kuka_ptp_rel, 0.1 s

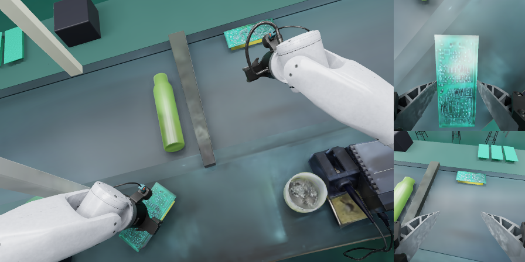R joints -38 -41 35 -94 105 51 -49, 564 -208 182, 58 7 -81, 14 -99 1, 82. L joints -30 -41 70 -125 -105 34 17, 273 207 64, 6 -6 -100, -73 -68 0, 72. Camera 141 -47 857, 39 8 -92, -21 -96 -17

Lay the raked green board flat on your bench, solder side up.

L: PTP_REL {A1 1.44, A2 -0.38, A3 -0.15, A4 0.58, A5 0.34, A6 -0.82, A7 0.29}
L: GRIP(31.2)
